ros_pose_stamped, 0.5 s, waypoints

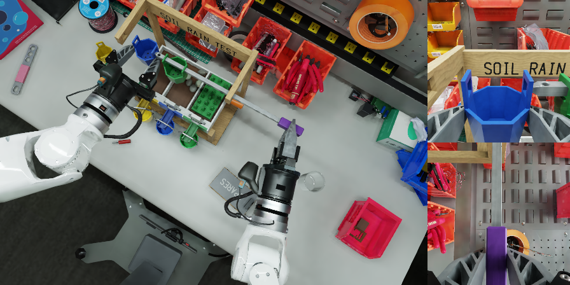R 694 -186 290, 97 23 0, 0 0 100, 18. L 706 185 261, 98 -5 -20, -5 -100 -1, 49. Camera 488 -102 921, 16 8 -98, 47 -88 0
right_pose: {position: {x: 0.6943, y: -0.1860, z: 0.2905}, orientation: {x: 0.441, y: 0.552, z: 0.554, w: 0.439}}
right_gripper: {position: 0.0178}
left_pose: {position: {x: 0.7060, y: 0.1854, z: 0.2612}, orientation: {x: 0.776, y: -0.022, z: 0.630, w: 0.014}}
left_gripper: {position: 0.0491}

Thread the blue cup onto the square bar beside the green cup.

right_pose: {position: {x: 0.6943, y: -0.1696, z: 0.2900}, orientation: {x: 0.439, y: 0.554, z: 0.555, w: 0.439}}
right_gripper: {position: 0.0000}
left_pose: {position: {x: 0.7044, y: 0.1694, z: 0.2608}, orientation: {x: 0.776, y: -0.027, z: 0.630, w: 0.017}}
left_gripper: {position: 0.0352}
